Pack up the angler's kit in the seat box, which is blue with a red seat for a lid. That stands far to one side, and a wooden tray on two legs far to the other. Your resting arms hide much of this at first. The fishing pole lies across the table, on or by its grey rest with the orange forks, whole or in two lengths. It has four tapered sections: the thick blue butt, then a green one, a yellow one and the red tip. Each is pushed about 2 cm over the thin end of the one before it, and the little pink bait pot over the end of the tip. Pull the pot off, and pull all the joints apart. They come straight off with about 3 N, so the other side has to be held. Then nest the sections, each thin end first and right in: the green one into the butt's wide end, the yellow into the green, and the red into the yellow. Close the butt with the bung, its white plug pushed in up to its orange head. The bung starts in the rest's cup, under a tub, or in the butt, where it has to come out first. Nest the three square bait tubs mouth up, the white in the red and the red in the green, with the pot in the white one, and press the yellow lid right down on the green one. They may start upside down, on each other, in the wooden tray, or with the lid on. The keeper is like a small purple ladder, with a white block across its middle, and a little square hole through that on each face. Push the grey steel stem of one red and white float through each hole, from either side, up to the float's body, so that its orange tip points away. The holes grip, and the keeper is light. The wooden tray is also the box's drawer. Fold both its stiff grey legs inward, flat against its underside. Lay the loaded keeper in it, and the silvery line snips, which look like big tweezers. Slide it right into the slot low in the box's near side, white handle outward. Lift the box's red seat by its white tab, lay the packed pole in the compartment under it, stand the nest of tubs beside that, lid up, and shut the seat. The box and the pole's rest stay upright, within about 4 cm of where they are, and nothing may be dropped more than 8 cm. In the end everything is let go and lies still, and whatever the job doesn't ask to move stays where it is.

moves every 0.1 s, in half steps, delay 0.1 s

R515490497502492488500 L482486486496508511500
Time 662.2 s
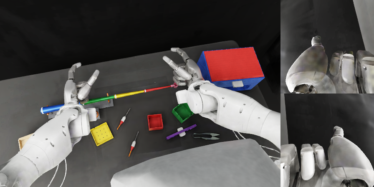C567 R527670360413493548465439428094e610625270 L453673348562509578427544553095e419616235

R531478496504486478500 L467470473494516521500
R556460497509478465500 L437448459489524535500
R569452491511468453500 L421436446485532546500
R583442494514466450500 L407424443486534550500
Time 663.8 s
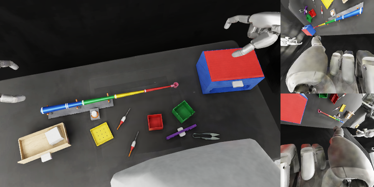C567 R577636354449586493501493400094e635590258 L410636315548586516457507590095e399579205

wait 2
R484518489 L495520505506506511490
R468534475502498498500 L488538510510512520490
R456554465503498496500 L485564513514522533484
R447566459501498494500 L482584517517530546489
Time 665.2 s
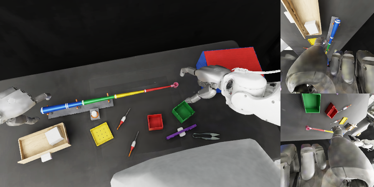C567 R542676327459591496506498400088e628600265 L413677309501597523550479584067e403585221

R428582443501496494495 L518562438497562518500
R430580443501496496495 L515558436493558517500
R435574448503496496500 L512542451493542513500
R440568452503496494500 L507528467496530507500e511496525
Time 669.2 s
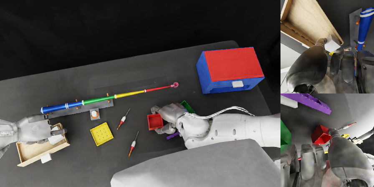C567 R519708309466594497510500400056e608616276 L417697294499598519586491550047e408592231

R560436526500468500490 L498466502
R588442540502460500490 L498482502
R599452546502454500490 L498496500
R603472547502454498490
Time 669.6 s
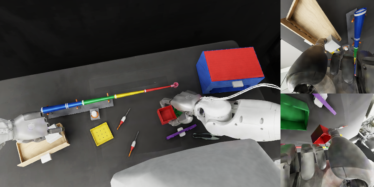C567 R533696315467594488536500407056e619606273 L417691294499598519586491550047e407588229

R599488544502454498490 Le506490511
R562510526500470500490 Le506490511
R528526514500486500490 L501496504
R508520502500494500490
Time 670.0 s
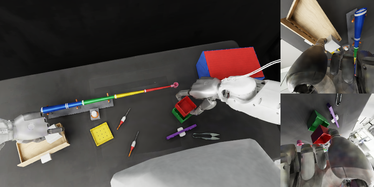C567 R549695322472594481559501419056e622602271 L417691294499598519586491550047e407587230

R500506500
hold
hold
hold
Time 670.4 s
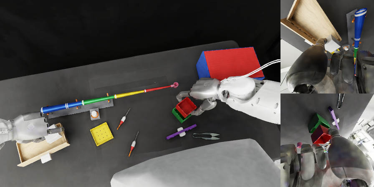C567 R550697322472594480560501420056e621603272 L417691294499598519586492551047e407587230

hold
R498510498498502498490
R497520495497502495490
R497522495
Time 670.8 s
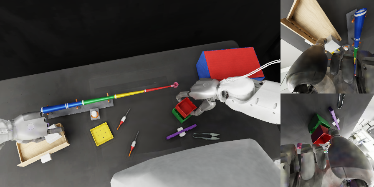C567 R549698322473594480560500420056e620603272 L417691294499598519586491551047e407587230

R498518500
R500522500
R500526500
R498516498500500500520
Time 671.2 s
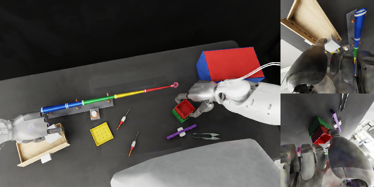C567 R549703322474594479560499420056e618605273 L417691294499598519586491551047e407587230

R498504498500500500520
R500500500500500500517
hold
hold
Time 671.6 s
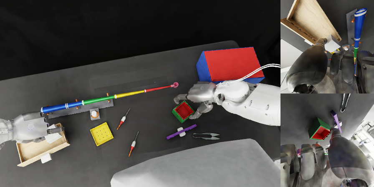C567 R549704322474594479560499420070e618606273 L417691294499598519586491551047e407587230

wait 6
R500478500 L518488502505494487490
R500456500 L536474505509488475490
R478440498484506507500 L550460506512480462490
R454432493468512516500 L564450506514474450490
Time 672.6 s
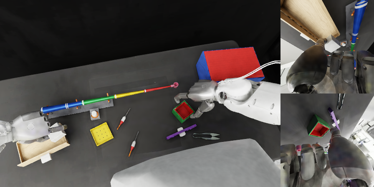C567 R547696321472592474558495419070e619604273 L425685295515596525577473557047e405587226

R435432487457516524500 L568446505515472446490
R424436483446518528500 L574440508517470442490
R418440482444518528500 L576440507517468442490
R418442480446518528500 L575444504515468442490
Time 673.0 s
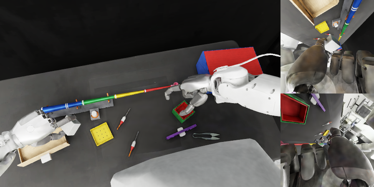C567 R534683318452573451551478417070e617603275 L440674298543580541549441564047e403591218

R420442480446516528500 L571448502515470442490
R420442480444518528500 L574450498514470442490
R418440480444518528500 L582446498514468438490e526610420
R418442480443518530500 L587440501517464432490e554638411
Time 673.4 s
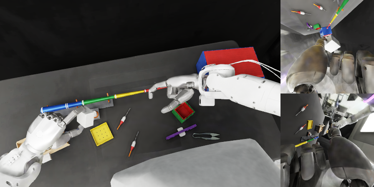C567 R516670314432535436547454425070e611608277 L455661300560553560507421561047e403607204

R418442480444518528500 L584442500517464432490e576646415
R419442478444518528500 L578442499515462432490e599648420
R427446479448516526500 L557462499510472449490e594610445
R432452481453514523500 L543474500507482465490
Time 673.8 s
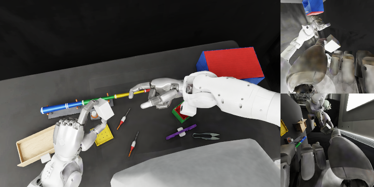C567 R499657310420492441550436442070e606613278 L471648301559517579460422548047e416631190

R444462485462512519500 L524486501503492482490
R457472490471508515500 L506498499
R479486494486504507500 Le523516484
R494498497 Le523516484
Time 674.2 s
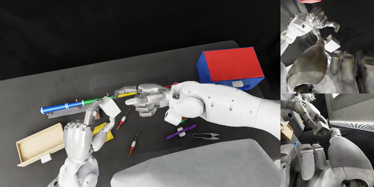C567 R488649307418467453555429455070e603617278 L475645301556509582449426543047e424639187

L502504498
hold
hold
hold
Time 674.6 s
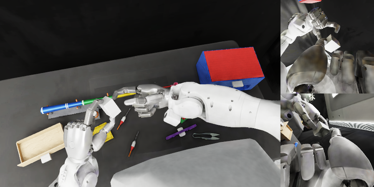C567 R488649307418467453555429455070e603618278 L475646301556509582448426543047e426640186

hold
hold
hold
hold
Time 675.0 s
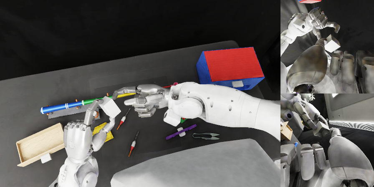C567 R487649307418467453555429455070e602617278 L475646301556509582448426543047e427641186

R489496492501500496500
R476492485504502493500
R474490485503502494500
R478490488503500496500
R482492490
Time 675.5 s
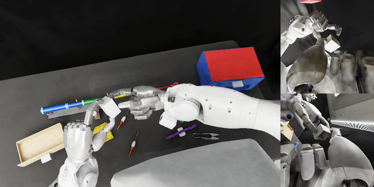C567 R483648305417471453552428453070e602617279 L475646301556509582448426543047e427641186

R483494491
R491496494500500500460
R498498498500500500460
R500500500500500500460
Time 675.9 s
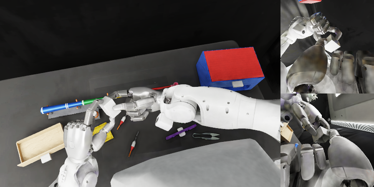C567 R481647303417471453551428453048e601617279 L475646301556509582448426543047e427641186

R500500500500500500460
R500500500500500500460
hold
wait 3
L500500500500500500528
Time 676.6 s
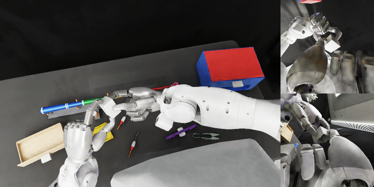C567 R481647303417471453551428453048e601617279 L475646301556509582448426543047e427641186

L500500500500500500528
L500500500500500500522
hold
hold
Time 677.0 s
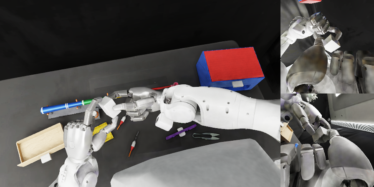C567 R481647303417471453551428453048e601617279 L475646301556509582448426543069e426640185

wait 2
L489498484
L476496467
R509498514 L473498462e498486457
R521498527502500498490 L475498462e507492453
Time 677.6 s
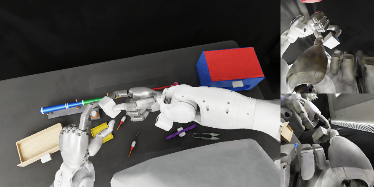C567 R481647304417471453551428453048e601616279 L471645296556508582449426543069e425638182

R538512526516496493490 L488502477
R551528520527490487490 L497502495
R569546522541486479490 L513516517493500507500e532524494
R584560520552482474490 L526532532482502511500e545534499
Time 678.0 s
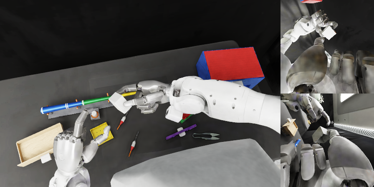C567 R490652308418486445549433445048e604613279 L470646294556510582449426544069e426638178

R591564522556480472490 L543554551469502514491
R593564522558480473490 L554570570461502521491
R593564522558480473490 L558574577459502522489
R593564524559480471490 L562574579459502524493
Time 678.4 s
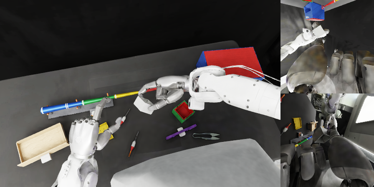C567 R510666313429529436547451426048e610608278 L480659306554538575460434563060e433644184

R593564524559482471490 L562574579459504524490e502510602
R593564522558482473490 L561574581457504522493e499498618
R594566520558480473490 L557572583459502524491
R594566520559480471490 L563570582459504524494
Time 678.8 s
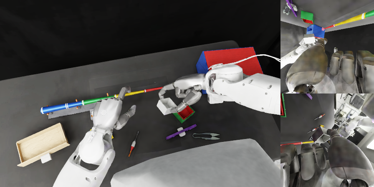C567 R530681318449570450551477417048e616603275 L493677323546570555472453583045e437647206

R586560521554482474490 L564566578459504522492e546478631
R582558520552482476490 L562564577461504521494e553462637
R551552512532488484490 L543544561472502517495
R522544504513496494490 L538530544479502512500
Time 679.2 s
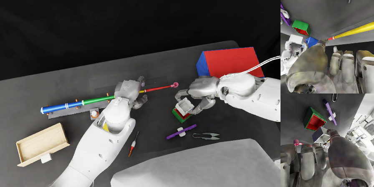C567 R548694322470592476560498420048e621602272 L505693339533589530480476595032e447643231

R506526499 L520516522489502506500
R502508498 L509498506e499488516
Le491492506
hold
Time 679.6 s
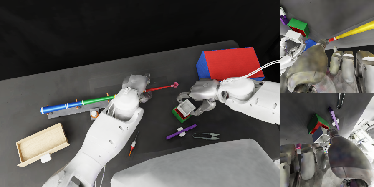C567 R550698322472594479561501421048e620603272 L509696342530592523482482597030e453640239

hold
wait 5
R496508501498500502490
R490518500495498505490
R492520498495498505490
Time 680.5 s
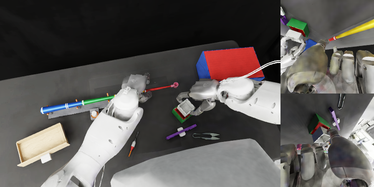C567 R549699322471593478561500421048e620604272 L509696343530593523482482597030e453640239

R496516499
R498516500
R498520498
R498512498500500500520
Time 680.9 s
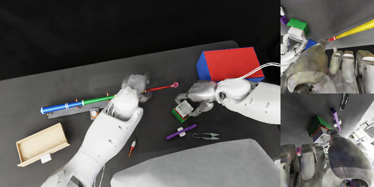C567 R548703322470593477561500421048e617607273 L509696343530593523482482597030e453640239

R498502498500500500520
R500500500500500500517
hold
hold
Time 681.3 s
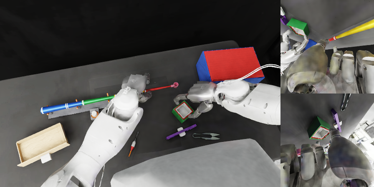C567 R548704322470593477561500421062e617607274 L509696343530593523482482597030e453640239

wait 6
R500482500
R500464500
R496450522504510493492
R490442541507518485492
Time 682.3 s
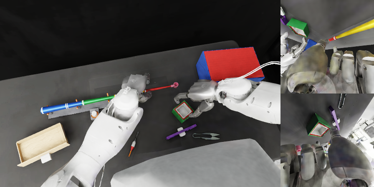C567 R548699323471593478560500420061e618605273 L509696343530593523482482597030e453640239

R479454567513530476485
R473472586516542469489
R468498581514540470492
R469520575514536472500
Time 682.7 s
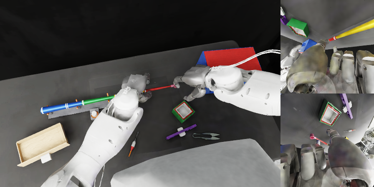C567 R544691338486599493538498407043e614600277 L509696343530593523482482597030e453640239

R477524553509526477500
R481518533505518485500
R493510517503508494500
R496504501
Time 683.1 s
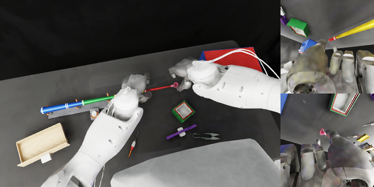C567 R540695348499600500520500402039e603603283 L509696343530593523482482597030e453640239

hold
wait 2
R502522498 L500520502
R505542497498502498500 L501538504500498500500
R501538496 L504532503
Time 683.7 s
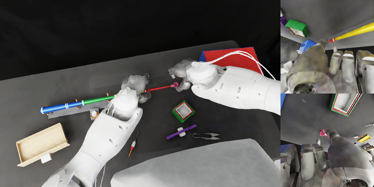C567 R540698349499600500520501402039e601604283 L508699343530593523481482596030e454640239

R498526498 L504524501e504490513
R498514498500500500462 L502512500500500500471e498490512
R498504498500500500462 L497500504500500500471
R500500500500500500487 L500500500500500500494
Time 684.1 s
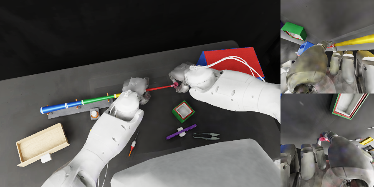C567 R540703348500600500519500402016e599607283 L509703343530592523481482596009e455639241

R500500500500500500487 L500500500500500500494
R500500500500500500487 L500500500500500500494
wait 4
R512500502
R524500505
R531502506
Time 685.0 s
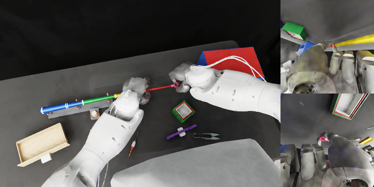C567 R541703348499600500520500402016e600607283 L509703343531592523481482597009e455639241

R539502510 L496502501
R541502510 L492502500
R526498505
R515498505
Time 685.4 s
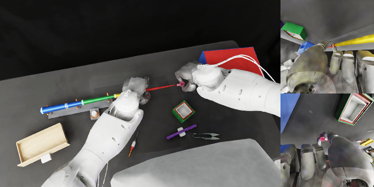C567 R548703350500600500520500402016e603606282 L509703343530592523480482596008e455639241

R504498503
hold
hold
R500478498 L500500500500500500524
R499458494 L500500500500500500524
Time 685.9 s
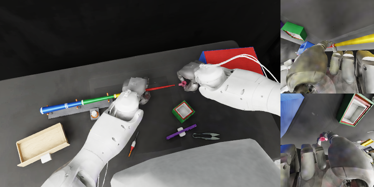C567 R549702349500600500520500402016e604606281 L509703343530592523480482596010e455639241

R503468454500512500490 L496478497500500500521
R503488411500522500490 L493458493500500500508
R506500399500526500490 L458472463500500500523
R506502399500526500490 L425490434500500500521
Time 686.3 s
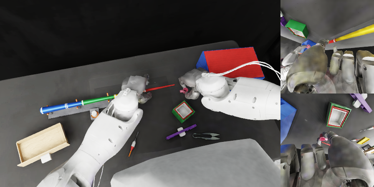C567 R549697336500600500509500400016e610601279 L507697341530592524481482596037e450638238

R505504423500520500490 L406504420498496502526e399492431
R501498453502514500490e356350571 L406506416498496500518e404482430
R510482492509508496490e379384547 L404514418496492499521
R512482511507504495490e436444516 L406520418492488498514
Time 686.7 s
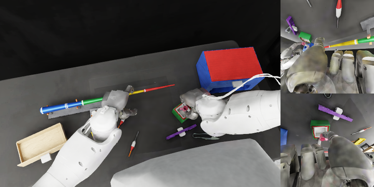C567 R548699320498600498497498400016e601587284 L489697325530592524479482596070e431637224

R499494504 L410526419488484498518
L410532419486478497513
Re471484504 L415534422487476495506
Re460480506 L417536423485476495500
